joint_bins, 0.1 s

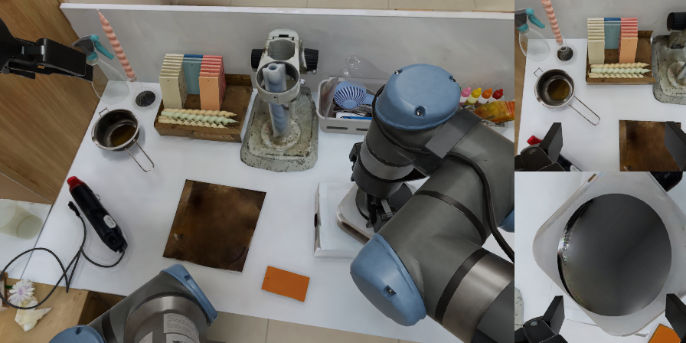R joints -39 -77 -128 -65 90 122, 333 -108 143, 0 0 -100, -95 -31 0, 88. L joints -46 -54 -111 -85 69 40, 376 356 405, 47 -4 -88, -1 -100 4, 87. Camera 81 -1 750, 43 15 -89, 15 -99 -9

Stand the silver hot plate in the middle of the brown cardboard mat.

126 128 127 128 128 126 255 128 128 128 128 128 128 254
